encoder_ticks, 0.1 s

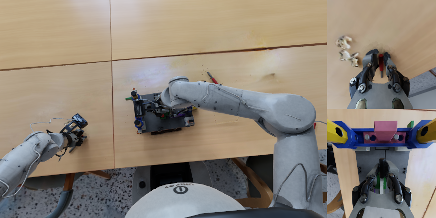R joints 5 -74 -21 -82 -11 -25 39, 401 72 125, -4 48 -87, 100 7 -1, 14. L joints -9 -14 51 -91 24 -20 -20, 317 450 15, 18 -18 -97, -70 -72 1, 14. Camera 238 32 909, 20 -2 -98, -9 -100 0
2104,1202,1806,1121,1928,1769,2495,14,1945,1884,2627,1016,2321,1823,1823,14

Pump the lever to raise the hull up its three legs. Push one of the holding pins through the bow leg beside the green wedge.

2121,1212,1811,1106,1947,1761,2511,0,1945,1884,2627,1016,2321,1823,1823,0
